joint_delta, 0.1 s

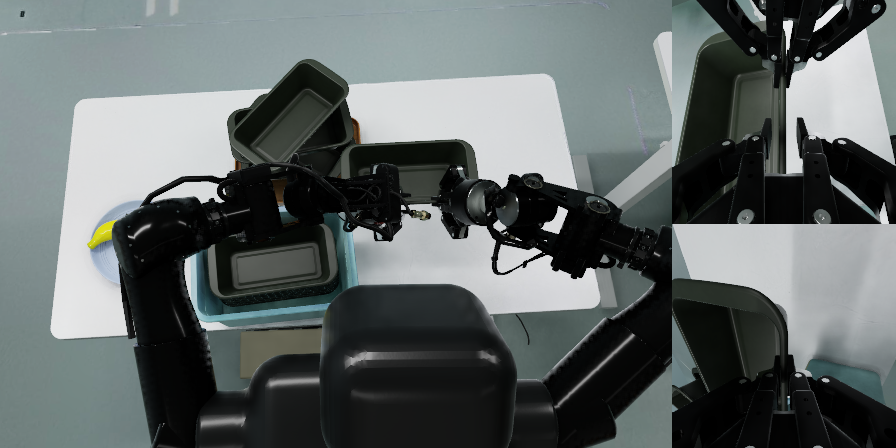R joints 93 -52 -3 110 43 -44 -33, 382 -161 246, 38 27 -89, -92 1 -39, 8. L joints -105 13 16 -84 94 -21 -14, 378 -94 254, 22 -62 -75, -96 1 -29, 27. Camera 6 41 1227, 33 -1 -94, -5 -100 -1

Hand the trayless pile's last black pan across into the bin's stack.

R500500500501501500501492 L509494504506505505503473
